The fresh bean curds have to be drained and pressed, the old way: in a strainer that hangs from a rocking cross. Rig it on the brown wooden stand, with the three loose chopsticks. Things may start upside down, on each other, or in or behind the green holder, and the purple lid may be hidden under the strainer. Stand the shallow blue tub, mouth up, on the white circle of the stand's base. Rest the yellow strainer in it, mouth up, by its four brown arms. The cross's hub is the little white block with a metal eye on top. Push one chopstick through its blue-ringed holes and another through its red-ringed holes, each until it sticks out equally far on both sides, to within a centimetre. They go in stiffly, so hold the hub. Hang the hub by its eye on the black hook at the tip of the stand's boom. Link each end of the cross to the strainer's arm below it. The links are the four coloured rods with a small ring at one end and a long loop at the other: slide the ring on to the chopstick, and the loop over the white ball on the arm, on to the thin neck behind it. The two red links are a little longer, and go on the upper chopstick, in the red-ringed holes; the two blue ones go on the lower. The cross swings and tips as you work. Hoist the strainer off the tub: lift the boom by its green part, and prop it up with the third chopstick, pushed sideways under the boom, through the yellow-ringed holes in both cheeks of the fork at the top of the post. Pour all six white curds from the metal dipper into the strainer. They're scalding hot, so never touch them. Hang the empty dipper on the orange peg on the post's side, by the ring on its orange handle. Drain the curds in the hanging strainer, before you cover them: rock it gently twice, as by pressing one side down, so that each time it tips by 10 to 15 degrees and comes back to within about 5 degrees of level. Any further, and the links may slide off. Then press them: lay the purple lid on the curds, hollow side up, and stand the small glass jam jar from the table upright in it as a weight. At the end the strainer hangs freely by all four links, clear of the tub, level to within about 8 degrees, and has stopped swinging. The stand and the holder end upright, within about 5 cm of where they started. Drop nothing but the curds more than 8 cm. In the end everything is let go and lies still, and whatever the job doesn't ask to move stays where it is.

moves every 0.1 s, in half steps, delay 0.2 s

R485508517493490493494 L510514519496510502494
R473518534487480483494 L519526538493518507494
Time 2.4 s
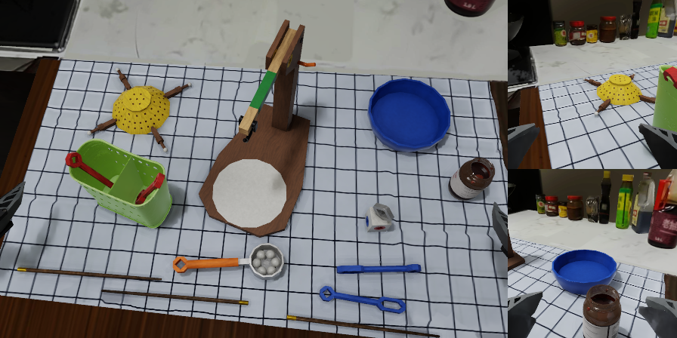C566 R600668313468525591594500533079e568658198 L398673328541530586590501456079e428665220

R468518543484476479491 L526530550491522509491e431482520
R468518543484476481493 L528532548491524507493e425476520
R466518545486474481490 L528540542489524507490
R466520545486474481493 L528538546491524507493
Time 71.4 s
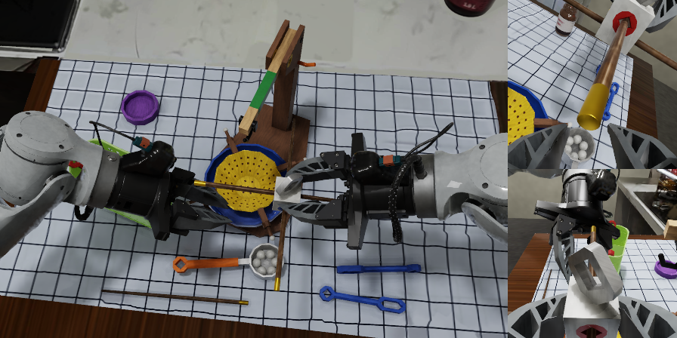C566 R509646308410540516517499599034e614601238 L490663306586550491515458410030e383629251

R485504513500536502490 L458448506
R477514516500536502490 L458448508
R470524521500534502490 L478470504
R462530523498534502490 L494490503
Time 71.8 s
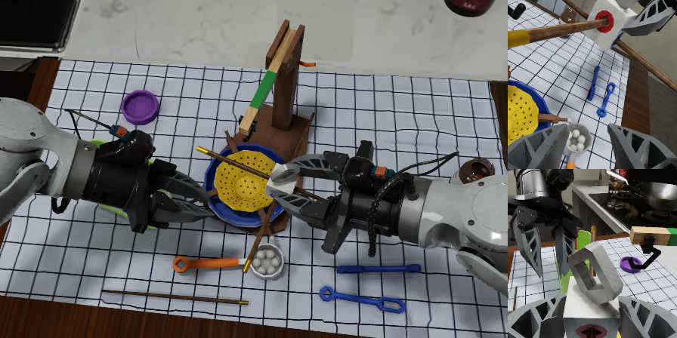C566 R507645312417538541544498590034e615600232 L483655307586550491515457411030e379622250

R460532523498530504490 L502496500
R461528517500522502490e480552552 L502496498
R467526517498518502490e480550544
R481514508498510502490
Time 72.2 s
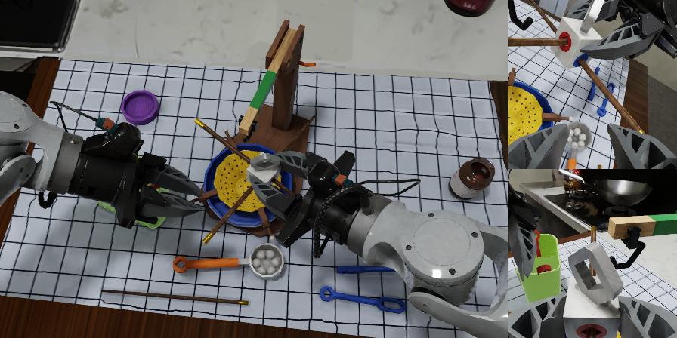C566 R501650318430536561565499576034e613605241 L481653307586551491515458410030e378619249

R487512509500508500490 Le496486502
R489514515502510500490 Le496486502
R485514509500508502490
R491512511500508500490
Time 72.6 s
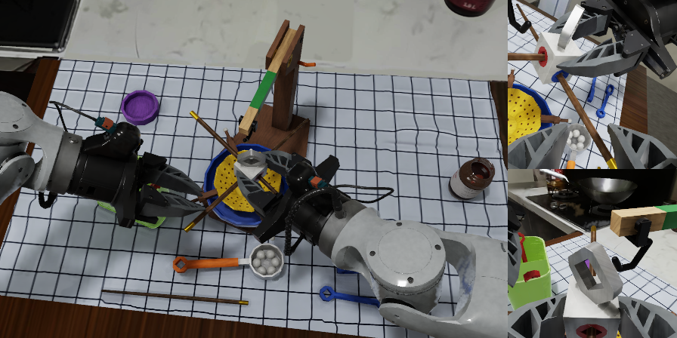C566 R497653321435536567572500570034e610612247 L481653307586550491515458410030e378618249

R493510509500508500490
R493510509500506500490
R493508507500506500490
R495508508500506500490
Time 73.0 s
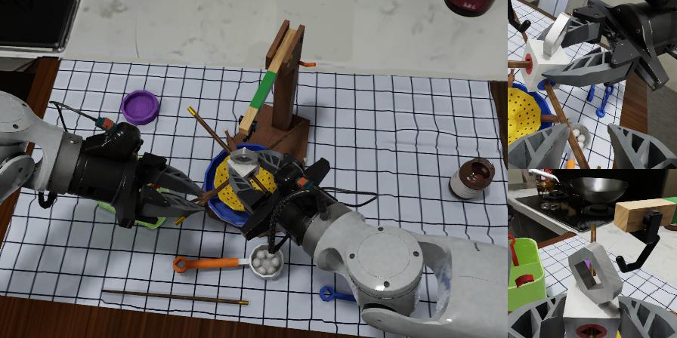C566 R494655322439535571575500566034e607616251 L481653307586550491515458410030e378618250

R495508506500506500490
R499506506
hold
R502502504
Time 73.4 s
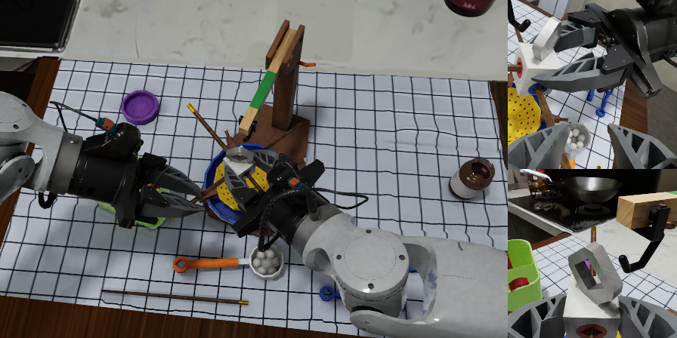C566 R493656324441535573578500562034e606618254 L481653307586550491515458410030e378618250

R504502504
R502502504
R502502502
hold
hold
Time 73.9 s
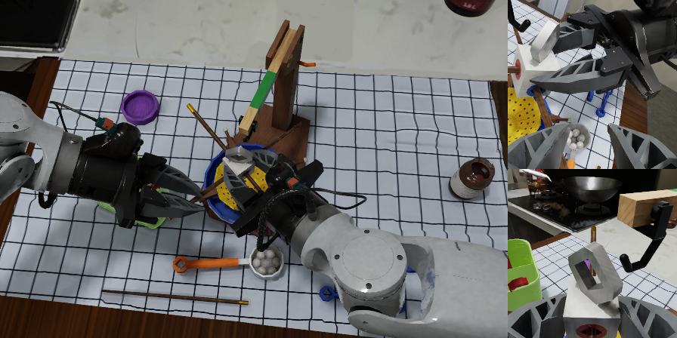C566 R493656324442535573578500562034e605618254 L481653307586550491515458410030e378618250

hold
R503500506
R503500512500498500490
R503498516498496500490
R508496517
R509498517
R507500513
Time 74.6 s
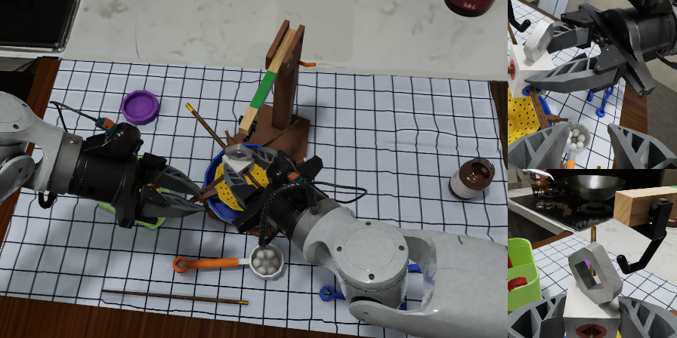C566 R493656325440536572577501564034e605618254 L481653307586550491515458410030e378618250

R507498513
R507498513
R507500513
R507500513
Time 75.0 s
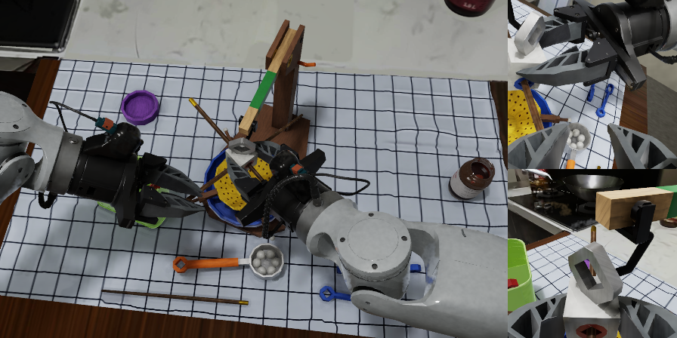C566 R494657328440536572577501564034e606617254 L481653307586550491515458410030e378618250

R507500513
R507500513498500498490
R507500509
R505502508500502498490
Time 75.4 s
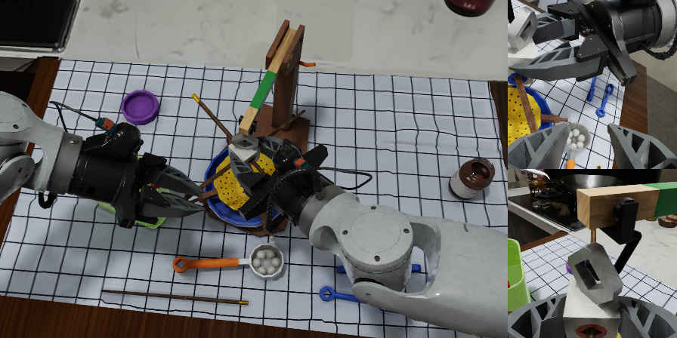C566 R495657330440536571577501564034e606617255 L481653307586550491515458410030e378618250

R504508504498506498490
R502510502496506498490
R498512498496506498490
R498506500
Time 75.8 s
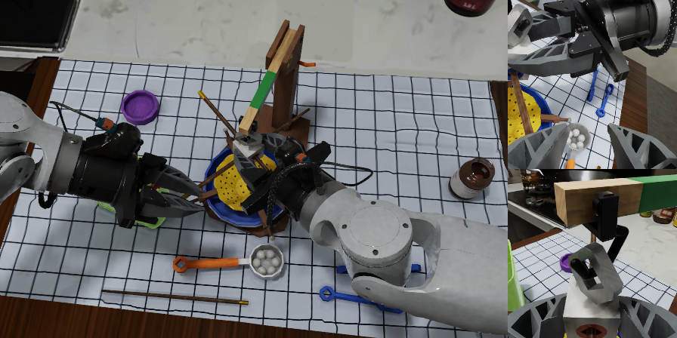C566 R497658331443538573579501562034e605617255 L481653307586550491515458410030e378618250

R496502496
hold
hold
R498500498500498500523
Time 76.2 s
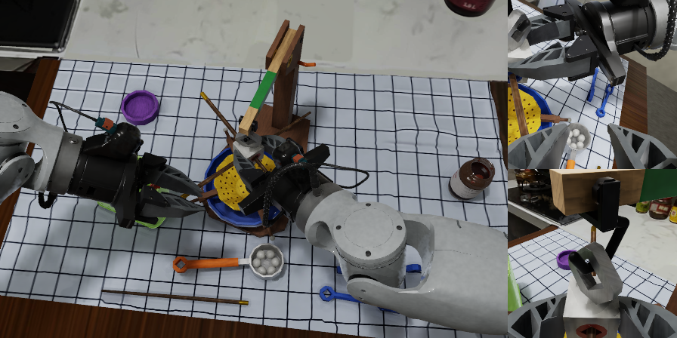C566 R497659332445539574580501560034e604618256 L481653307586550491515458410030e378618250

R498500498500498500523
R500500500500500500519
hold
hold
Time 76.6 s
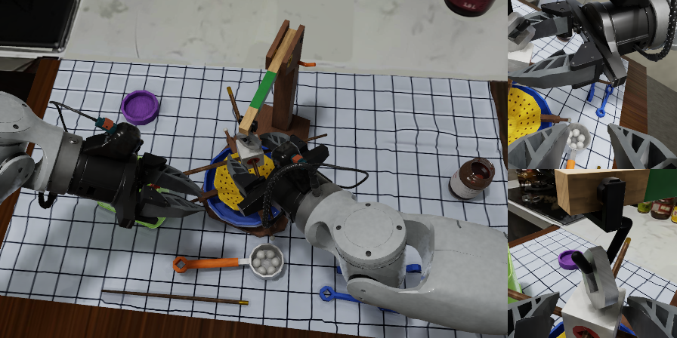C566 R496659331444539573580501560054e604618256 L481653307586550491515458410030e378618250

hold
hold
hold
hold
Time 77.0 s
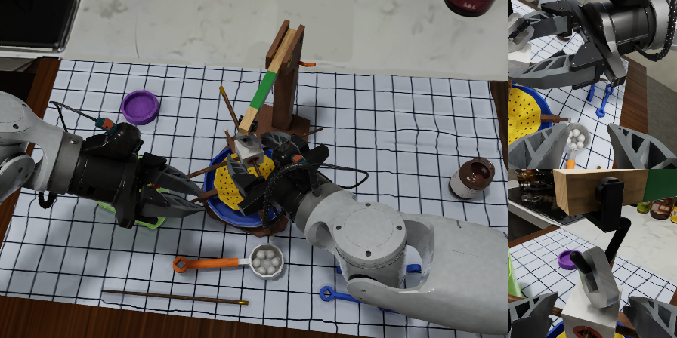C566 R496659331444539573580501560056e605618256 L481653307586550491515458410030e378618250

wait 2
R516488481
R533474461
R545464460 L496504472
R545456468498502500500 L489506445
R555472483486508501500 L496518432500502502500
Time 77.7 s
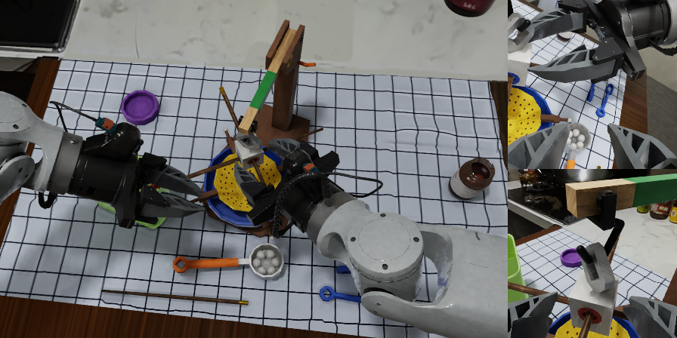C566 R500656326444539573580501560056e608614250 L481653306586550491515458410030e377616249

R560488493476512504500 L507528435503506506500
R558502503472516504495 L526536452507510507500
R553510508468516505495 L541544468511512509500
R555516505468516505493 L552544479511514507500
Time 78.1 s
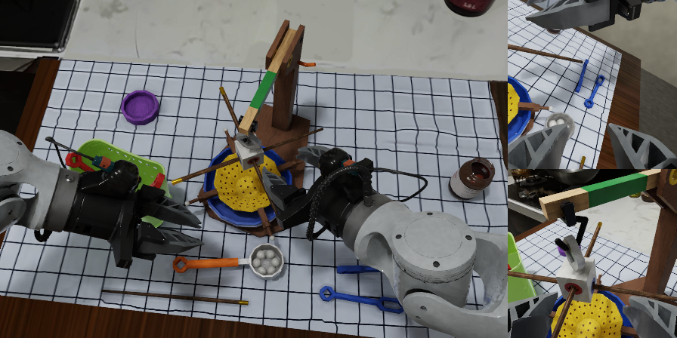C566 R511653322447548570583512555055e613607240 L481656295585552491514462409030e374607244

R558516503470518503495 L553540485513514507500
R562518493470518501494 L553538489512514505505
R565518486470518499500 L553540489513514507505
R567524484469520495494 L553542489513512507505
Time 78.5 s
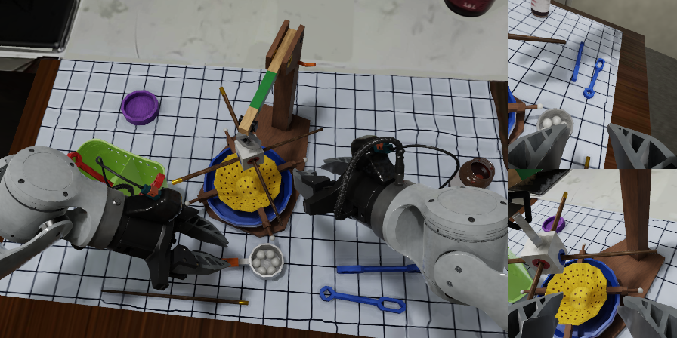C566 R521657321453563561588527540047e615603236 L491666291580559489507471404031e379621248

R565528484471520492500 L553542489513512507500
R561532483473518492500 L551546490511514509500
R561534483473518492500 L551546490511514509500
R557536481471520490500 L549544490513514509500
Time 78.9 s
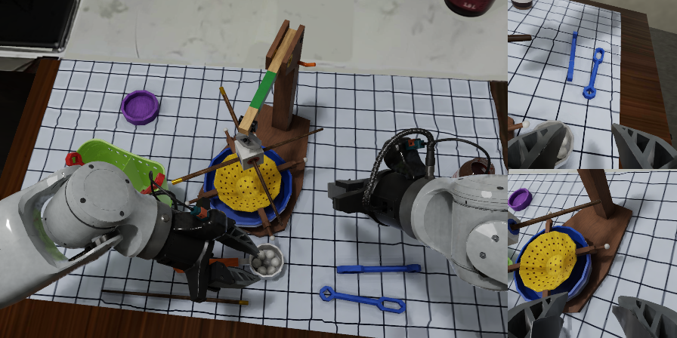C566 R534663316462578550593531521040e615600232 L502675289575565488500482402036e386633254

R554538479471520488500 L549546490513514509500
R546540474471520488495 L551546490513512509505
R542542470471520488495 L551546488513512509505
R533544467473520488500 L549546488513514509500
